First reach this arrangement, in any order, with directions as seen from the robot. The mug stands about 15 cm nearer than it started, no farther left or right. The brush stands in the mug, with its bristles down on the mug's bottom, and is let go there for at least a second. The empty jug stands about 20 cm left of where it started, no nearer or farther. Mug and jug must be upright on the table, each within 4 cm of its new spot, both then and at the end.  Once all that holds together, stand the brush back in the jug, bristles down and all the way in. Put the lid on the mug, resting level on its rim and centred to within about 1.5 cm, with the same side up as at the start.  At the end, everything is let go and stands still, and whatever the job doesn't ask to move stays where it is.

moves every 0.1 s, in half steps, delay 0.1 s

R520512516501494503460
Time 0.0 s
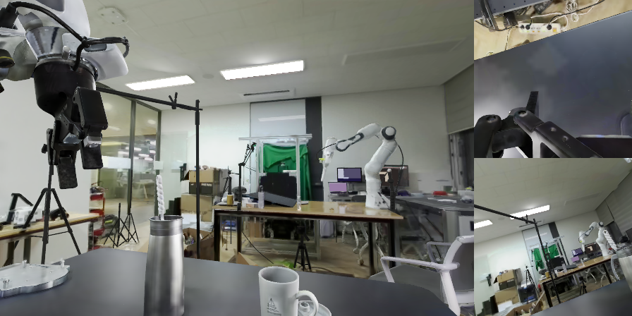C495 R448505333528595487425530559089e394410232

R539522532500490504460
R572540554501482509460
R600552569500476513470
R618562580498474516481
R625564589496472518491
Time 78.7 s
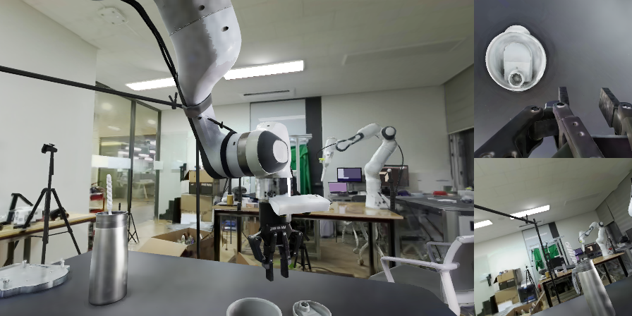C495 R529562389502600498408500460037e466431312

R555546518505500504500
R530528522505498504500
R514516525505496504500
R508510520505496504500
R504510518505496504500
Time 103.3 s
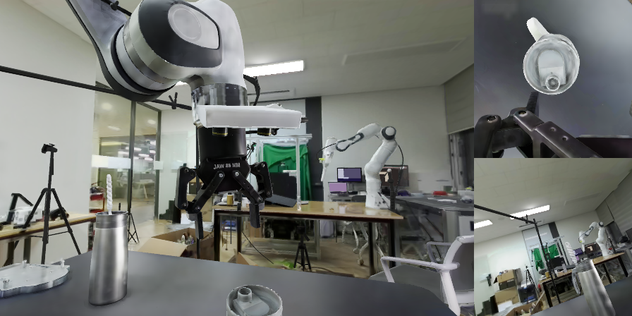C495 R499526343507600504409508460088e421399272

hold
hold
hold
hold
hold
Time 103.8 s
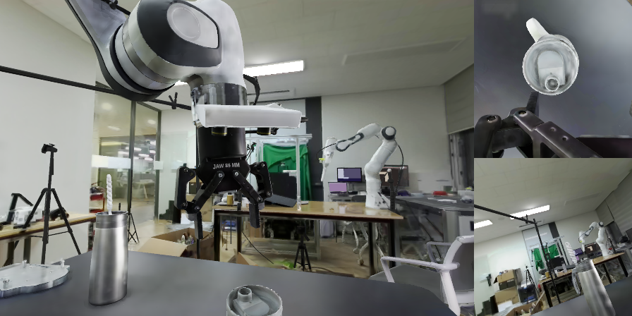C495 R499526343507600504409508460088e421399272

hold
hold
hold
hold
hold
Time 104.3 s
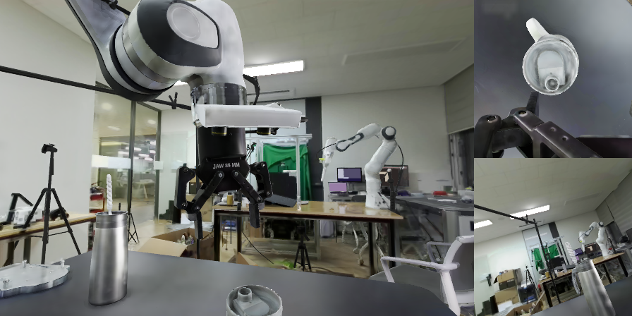C495 R499526343507600504409508460088e421399272

done
